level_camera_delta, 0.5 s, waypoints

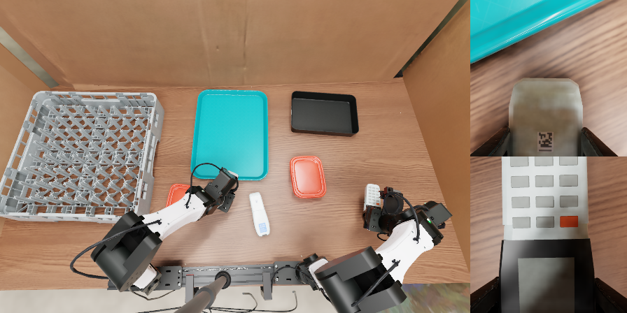R 439 836 121, 6 94 32, 98 1 -21, 53. L -51 923 212, 18 94 29, 88 -2 -47, 44. Camera 945, -1 93 37, 100 1 0

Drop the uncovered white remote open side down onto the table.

R500500500500500500467 L500508498500500503459
